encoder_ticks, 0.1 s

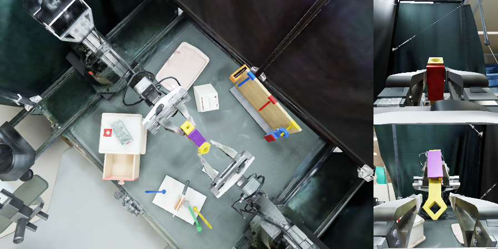R joints -7 -13 57 -7 -60 6, 22 -49 302, 0 97 24, 100 0 -1, 42. L joints 6 2 47 6 -86 -4, 22 28 358, -3 -80 59, -100 2 -1, 24. Camera -29 -15 885, 11 10 -99, 69 -72 0
1964,1903,2696,1969,1366,2120,42,2115,2070,2586,2116,1071,2004,24

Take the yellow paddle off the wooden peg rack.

1946,1762,2706,1990,1583,2096,43,2112,2075,2595,2113,1068,2006,0
